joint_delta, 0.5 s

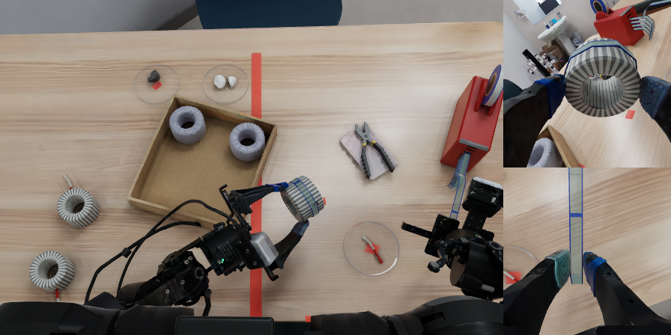R joints -27 60 -14 105 73 -38 -20, 217 -298 93, 48 -17 -86, -34 -94 0, 10. L joints -5 -21 54 69 15 10 -35, 247 -51 134, 57 -83 0, -69 -47 -55, 62. Camera -1 -11 865, 39 3 -92, 2 -100 -3

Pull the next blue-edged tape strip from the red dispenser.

R463603575664445534359493 L500500500500500500500484
